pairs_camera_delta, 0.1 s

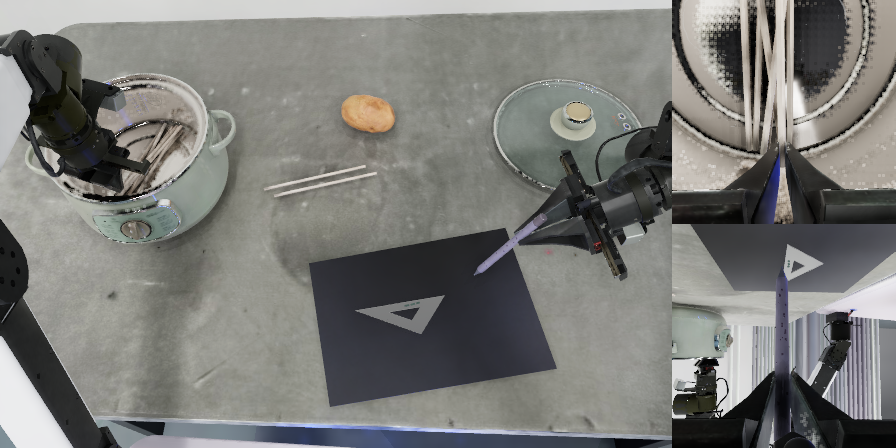R 229 14 646, -86 37 34, 16 85 -51, 9. L -318 -55 774, 9 46 88, 94 27 -23, 3. Camera 720, -7 -49 -87

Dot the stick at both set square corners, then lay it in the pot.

R: position x=+0 y=+0 z=+0 rotation rx=+0.0 ry=+0.0 rz=+0.0 grip=-9 | L: position x=-1 y=+3 z=+0 rotation rx=-0.8 ry=-0.4 rz=+0.2 grip=-3
